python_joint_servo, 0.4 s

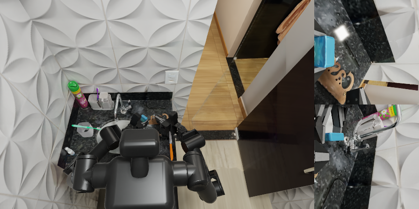R joints 15 -24 4 -140 -29 49 18, 401 -85 121, 66 68 -32, 66 -73 -18, 0. L joints -8 30 -36 -135 37 58 22, 415 6 80, 72 -49 -49, -60 -79 -9, 45. Camera -154 -47 1223, 51 -3 -86, -3 -100 2
right.servo_j([0.263, -0.413, 0.069, -2.436, -0.509, 0.852, 0.319])
right.gripper.move(0.000)
left.servo_j([-0.133, 0.520, -0.623, -2.355, 0.642, 1.011, 0.377])
left.gripper.move(0.045)

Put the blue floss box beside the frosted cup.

right.servo_j([0.085, -0.434, 0.137, -2.312, -0.559, 0.895, 0.431])
left.servo_j([-0.133, 0.528, -0.613, -2.375, 0.652, 1.036, 0.381])
left.gripper.move(0.038)
